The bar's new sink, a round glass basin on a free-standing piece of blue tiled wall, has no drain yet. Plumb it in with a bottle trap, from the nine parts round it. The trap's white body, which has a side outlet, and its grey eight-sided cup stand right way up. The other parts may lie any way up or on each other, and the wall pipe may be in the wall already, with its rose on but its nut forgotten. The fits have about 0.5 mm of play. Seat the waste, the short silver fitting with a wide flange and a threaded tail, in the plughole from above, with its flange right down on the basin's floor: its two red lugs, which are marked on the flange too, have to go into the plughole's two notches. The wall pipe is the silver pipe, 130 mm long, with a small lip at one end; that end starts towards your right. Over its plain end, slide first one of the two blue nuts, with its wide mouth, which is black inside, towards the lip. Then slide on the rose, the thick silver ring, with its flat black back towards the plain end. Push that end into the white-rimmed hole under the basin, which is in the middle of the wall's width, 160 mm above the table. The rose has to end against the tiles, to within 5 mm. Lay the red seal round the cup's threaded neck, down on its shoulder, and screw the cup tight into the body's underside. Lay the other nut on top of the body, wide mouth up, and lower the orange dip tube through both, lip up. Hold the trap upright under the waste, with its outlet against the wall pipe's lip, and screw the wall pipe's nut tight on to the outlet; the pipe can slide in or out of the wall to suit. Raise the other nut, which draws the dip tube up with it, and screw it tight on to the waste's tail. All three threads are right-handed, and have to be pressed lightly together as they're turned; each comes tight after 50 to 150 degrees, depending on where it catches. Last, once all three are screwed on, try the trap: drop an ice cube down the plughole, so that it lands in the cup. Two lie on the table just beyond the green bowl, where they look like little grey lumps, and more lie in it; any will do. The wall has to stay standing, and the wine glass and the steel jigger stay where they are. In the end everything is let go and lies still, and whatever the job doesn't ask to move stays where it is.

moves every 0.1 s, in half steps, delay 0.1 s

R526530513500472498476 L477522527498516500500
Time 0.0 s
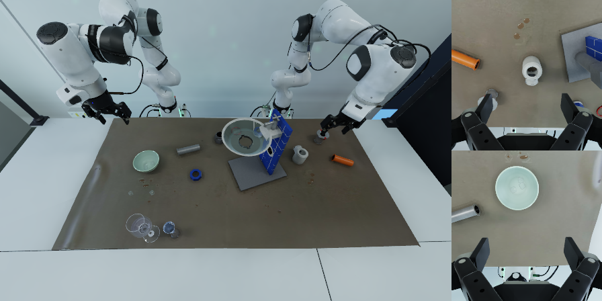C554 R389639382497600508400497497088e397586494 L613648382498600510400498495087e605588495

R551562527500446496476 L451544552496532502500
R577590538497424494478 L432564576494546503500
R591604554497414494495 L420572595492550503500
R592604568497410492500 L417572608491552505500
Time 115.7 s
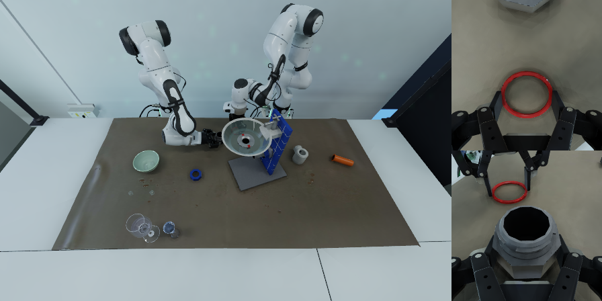C554 R495719434584542535538501408067e409595475 L519722452501600500441500581066e590587515

hold
hold
hold
hold
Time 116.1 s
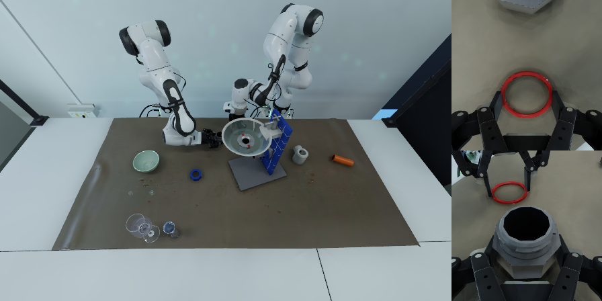C554 R495719434584542535538501408067e409595475 L519723452500600500441500581066e590587515

hold
hold
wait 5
L502472502
L502444502
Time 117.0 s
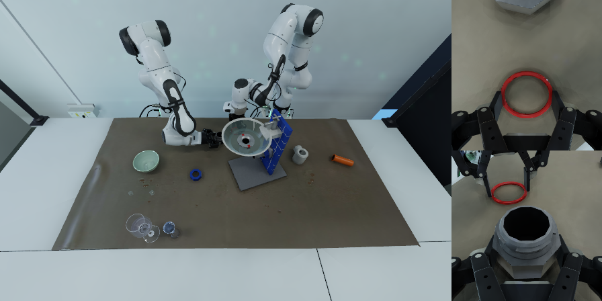C554 R495719434584542535538501408067e409595475 L518722452499600500441500581066e590586516

L484422486497504506490
L468404465492510515490
L439400442485520526490
L422406428482526534490
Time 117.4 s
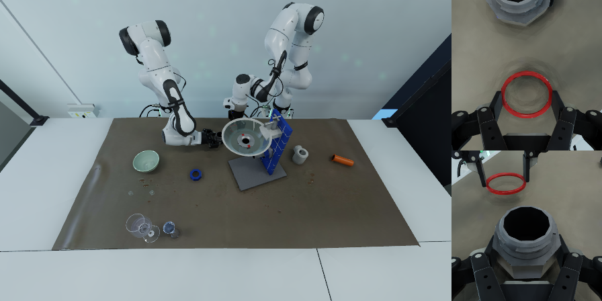C554 R495719434584542535538501408067e409595475 L515714451493600498444498583066e592586520

L411418421478528537490
L407428420478528539490
L416450429481524532490
L423468438485520528490
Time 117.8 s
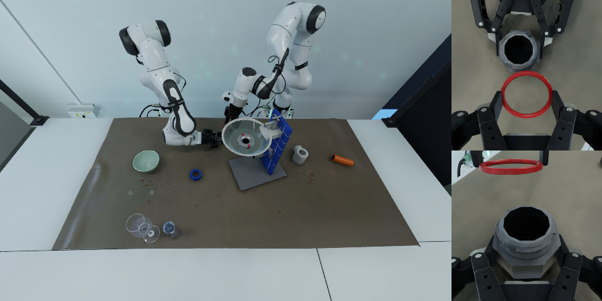C554 R495719434584542535538501408067e409595475 L504702441473596488456499590066e594586522

L436496451490514519490
L447518460496510515490
L460534470499506508490
L467540475502504504490
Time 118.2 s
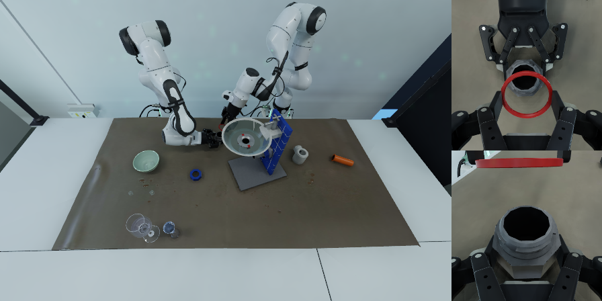C554 R495719434584542535538501408067e409595475 L498700436463591483463502593066e594586519

L474536481
L476530483
L476518483
L478510484
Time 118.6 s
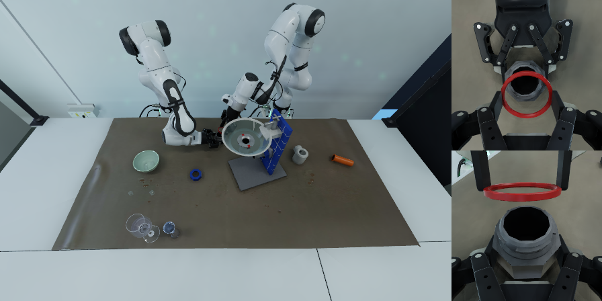C554 R495719434584542535538501408067e409595475 L497704435463591484464502593066e592586514

L478504484
L478502484
L478502484
L478502484
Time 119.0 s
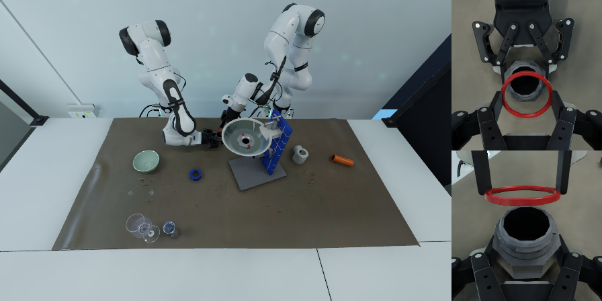C554 R495719434584542535538501408067e409595475 L497705435462591484464502593066e591586513

L480504486
L485506488
L491506493
L498502496
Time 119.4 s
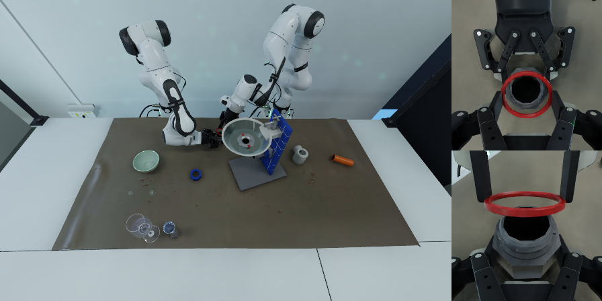C554 R495719434584542535538501408067e409595475 L494705433461591485464500593066e590587511

hold
L504496502
L504496504
L504496504
L506496503
L506496501
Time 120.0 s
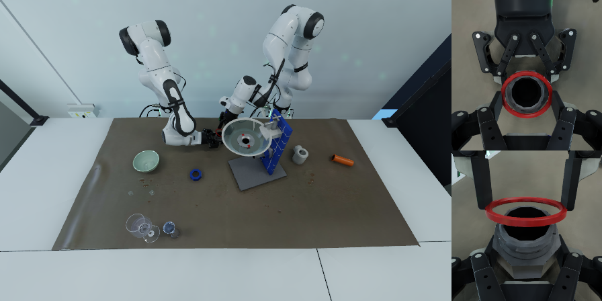C554 R495719434584542535538501408067e409595475 L493706433461591486464500593066e589587509

L506496501
L506496501
L506496501
L506496501
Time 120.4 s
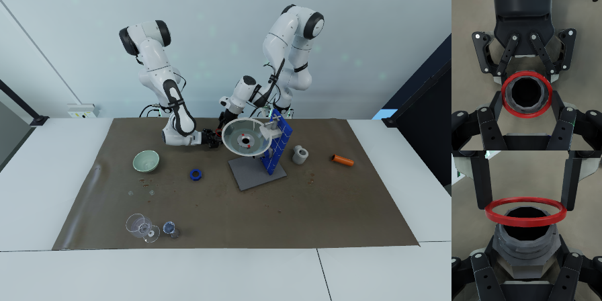C554 R495719434584542535538501408067e409595475 L493706433461591485465500594066e589587509

L506496501
L506498503
L506500503
L506500503
hold
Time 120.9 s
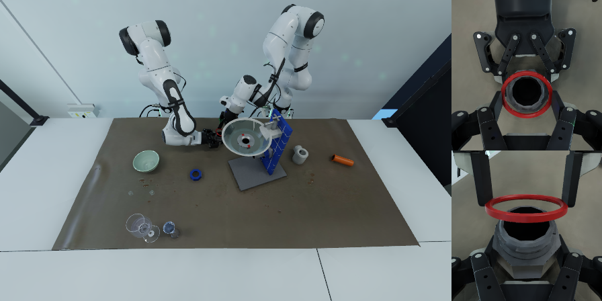C554 R495719434584542535538501408067e409595475 L494705433461591485465501594066e590587510

hold
hold
hold
hold
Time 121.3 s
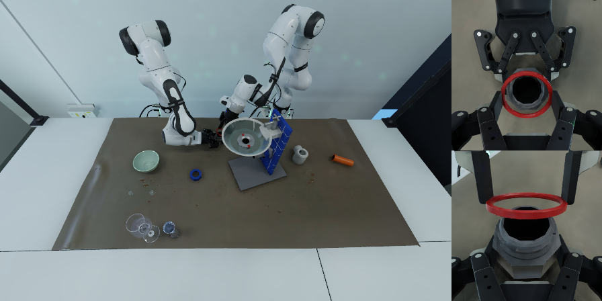C554 R495719434584542535538501408067e409595475 L494705433462591485464501593066e590587510

L498506500500500502490
L498512500
L498520500
L496524498
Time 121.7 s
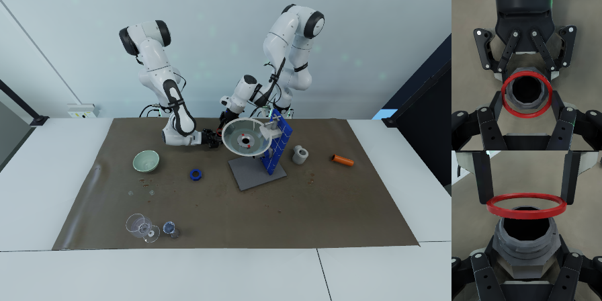C554 R495719434584542535538501408067e409595475 L495706433462591485464501593066e590587510

L492524499
L490526499
L484522498
L481522496
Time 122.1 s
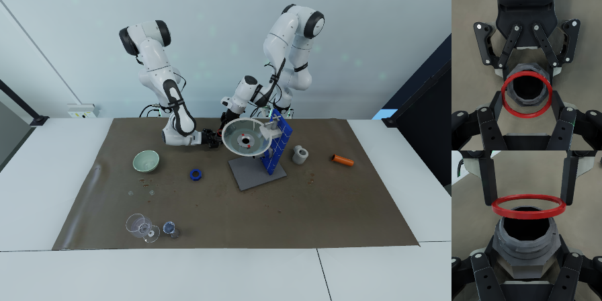C554 R495719434584542535538501408067e409595475 L496707433462591484463502593066e590587510

L475520495
L471518493
L467518492
L463516490
